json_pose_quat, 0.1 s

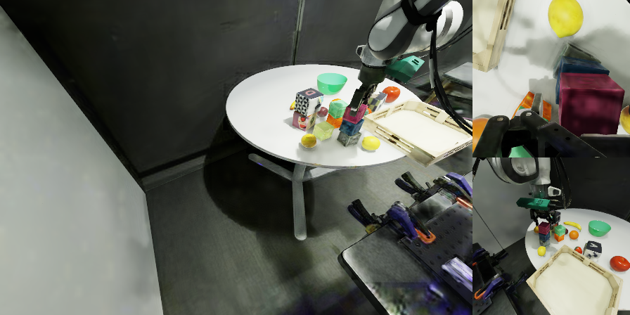R 517 -84 145, -2 -2 -100, -31 95 -1, 88. Camera 147 547 551, 66 -25 -71, -42 -90 -8
{"arm": {"position": [0.517, -0.084, 0.145], "rotation": [0.011, 0.159, -0.987, 0.006], "gripper": 0.088}}

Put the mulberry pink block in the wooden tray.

{"arm": {"position": [0.523, -0.080, 0.137], "rotation": [-0.001, 0.151, -0.989, -0.001]}}
